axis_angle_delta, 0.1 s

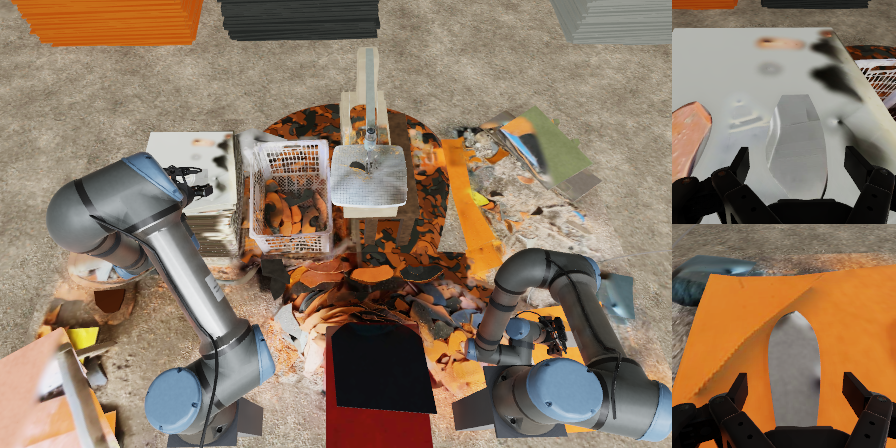R 259 -791 -504, 1 -79 -62, -100 1 -2, 87. L 705 535 -44, 74 -2 -68, -3 -100 0, 88. Camera -94 46 1073, 49 1 -87, -2 -100 -2

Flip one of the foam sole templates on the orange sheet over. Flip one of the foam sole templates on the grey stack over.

right position: -0.1 -0.2 -1.3; rotation: -0.55 0.83 0.10 0.2; gripper: 8.4
left position: 0.1 0.0 -1.2; rotation: -0.59 -0.44 -0.68 0.1; gripper: 8.3
